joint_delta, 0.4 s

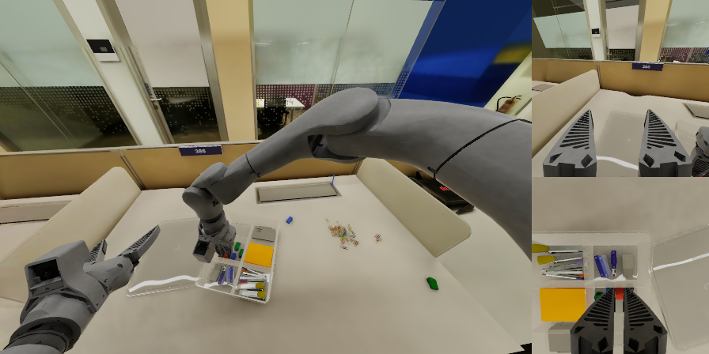R joints 48 14 -119 -88 20 -16 58, 322 181 38, -1 0 -100, 20 98 0, 19. L joints 146 4 -26 -168 -34 5 18, 285 411 234, 86 32 -39, 35 -94 0, 119. Base. Camera 56 27 631, 78 0 -62, 0 -100 0

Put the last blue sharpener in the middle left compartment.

R492498504499484499508514 L500500500500500500500501 B500500500
